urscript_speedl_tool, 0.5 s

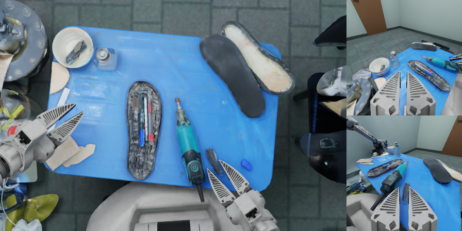R 111 1434 -53, -48 56 68, 81 -1 58, 30. L -255 1319 95, 55 64 53, 69 0 -72, 21. Camera 1467, -1 100 7, 100 1 0

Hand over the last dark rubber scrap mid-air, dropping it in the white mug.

speedl(in_tool([-0.022, 0.009, 0.012, -0.19, -0.10, 0.13]), a=5) # right
rq_move(188) # right
speedl(in_tool([0.000, 0.000, 0.000, 0.00, 0.00, 0.00]), a=5) # left
rq_move(211) # left
